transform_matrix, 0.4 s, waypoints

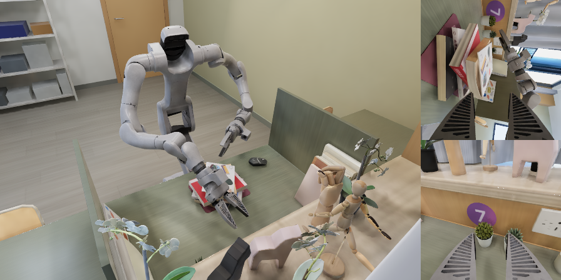R 584 -66 139, 80 28 -53, 33 -95 0, 66. L 172 93 152, 57 -81 -11, 17 -1 99, 74. Base. Camera 1091 -468 948, -73 39 -56, 47 88 0
right matrix: 0.505 0.326 0.799 0.584 0.174 -0.945 0.276 -0.066 0.846 -0.001 -0.534 0.139; gripper: 0.066
left matrix: 0.801 0.172 0.573 0.172 0.584 -0.014 -0.812 0.093 -0.131 0.985 -0.112 0.152; gripper: 0.074
base: 0.000 0.000 0.000

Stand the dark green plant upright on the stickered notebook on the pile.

right matrix: 0.542 0.269 0.796 0.577 0.153 -0.963 0.221 -0.103 0.826 0.002 -0.563 0.114; gripper: 0.088
left matrix: 0.802 0.174 0.571 0.161 0.582 -0.016 -0.813 0.107 -0.132 0.985 -0.114 0.171; gripper: 0.075
